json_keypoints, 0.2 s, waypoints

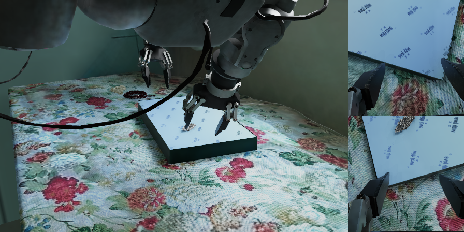R 563 -167 74, -1 48 -88, 88 -41 -23, 65. L 607 170 75, -10 -47 -87, -95 -22 23, 67. Camera 219 -740 367, 41 84 -37, 90 -44 0
{"right": {"points": [563.6, -225.0, 179.0, 525.2, -149.9, 83.7, 600.3, -184.6, 64.0]}, "left": {"points": [618.9, 226.6, 179.8, 565.1, 160.3, 84.8, 648.0, 179.2, 64.9]}}

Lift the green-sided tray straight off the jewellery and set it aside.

{"right": {"points": [552.2, -223.3, 158.1, 512.2, -147.0, 64.3, 585.8, -183.7, 41.8]}, "left": {"points": [611.9, 227.4, 159.2, 557.6, 160.5, 65.1, 638.2, 182.5, 42.7]}}
